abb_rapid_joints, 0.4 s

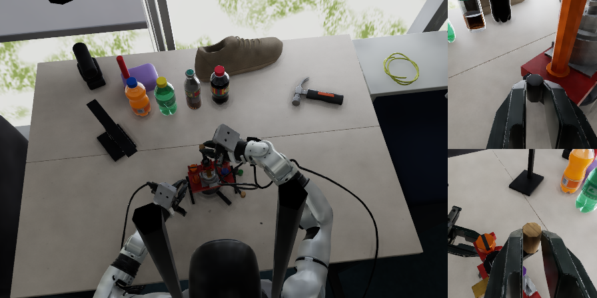R joints -80 -36 42 21 55 42 33, 394 36 206, 37 82 -44, 92 -40 2, 14. L joints -19 51 -26 -10 -45 11 -4, 347 108 79, 80 -54 -25, -56 -83 -2, 13. Camera -27 12 1047, 44 -3 -90, -8 -100 -1
T_ROB_R: MoveAbsJ [-80.0,-35.6,41.7,20.8,54.6,41.9,33.2], vmax, fine, tool0;
T_ROB_R: g_MoveTo 14.0;
T_ROB_L: MoveAbsJ [-19.2,51.4,-25.7,-10.1,-44.8,10.5,-4.0], vmax, fine, tool0;
T_ROB_L: g_MoveTo 12.7;

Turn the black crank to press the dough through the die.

T_ROB_R: MoveAbsJ [-79.5,-35.8,41.9,20.8,53.9,42.0,33.1], vmax, fine, tool0;
T_ROB_R: g_MoveTo 26.7;
T_ROB_L: g_MoveTo 0.0;
